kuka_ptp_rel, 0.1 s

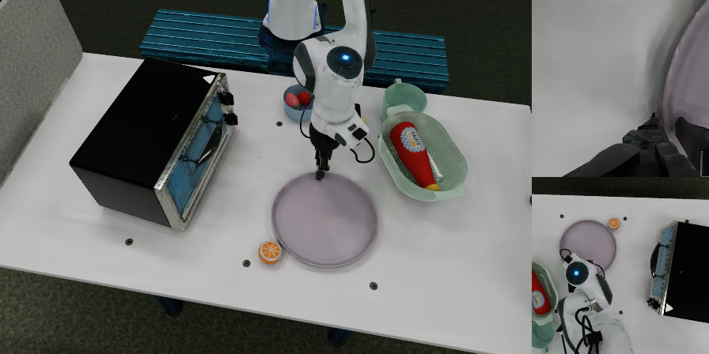R joints 0 31 14 -131 -21 157 -63, 491 141 20, -1 0 -100, 100 9 -1, 12. Camera 1101 99 918, -54 -9 -84, -16 99 -1

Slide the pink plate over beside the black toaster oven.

PTP_REL {A1 -0.13, A2 -0.28, A3 0.13, A4 -0.11, A5 0.13, A6 -0.16, A7 -0.12}
GRIP(0.0)
